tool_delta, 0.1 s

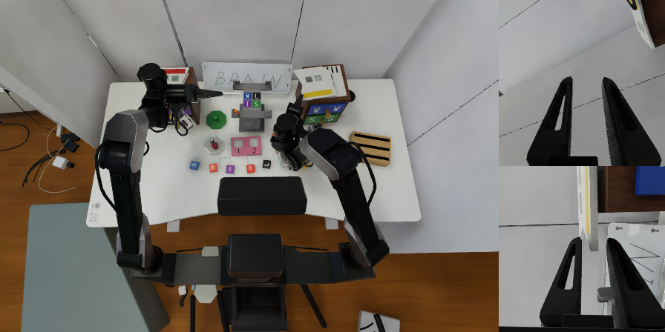R 169 805 503, 39 10 91, -4 99 -10, 25. L -97 697 458, 100 -1 0, 1 87 50, 29. Camera 983, 0 95 32, 100 0 0

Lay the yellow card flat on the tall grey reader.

R500497514501501501499 L500500500500500500499
